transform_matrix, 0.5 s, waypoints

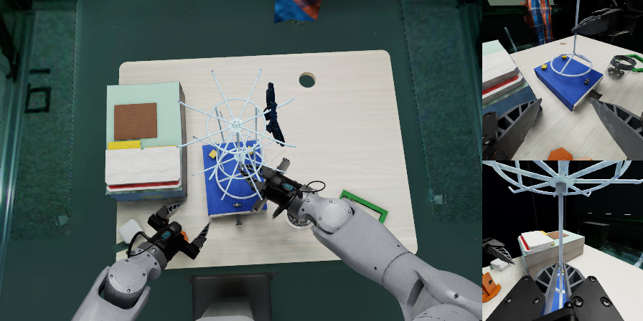R 371 -50 162, 57 79 -22, 81 -59 -1, 6. L 268 72 98, 63 -52 -58, -64 -77 0, 78. Camera 149 -38 1163, 23 -1 -97, -5 -100 0
right matrix: 0.134 0.808 0.574 0.371 0.172 -0.589 0.789 -0.050 0.976 -0.007 -0.218 0.162; gripper: 0.006
left matrix: 0.447 -0.638 0.627 0.268 -0.369 -0.770 -0.521 0.072 0.815 0.002 -0.580 0.098; gripper: 0.078

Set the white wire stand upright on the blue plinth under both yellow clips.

right matrix: 0.122 0.830 0.544 0.368 0.169 -0.557 0.813 -0.038 0.978 -0.007 -0.208 0.164; gripper: 0.000
left matrix: 0.438 -0.644 0.627 0.268 -0.371 -0.765 -0.526 0.068 0.819 -0.002 -0.574 0.095
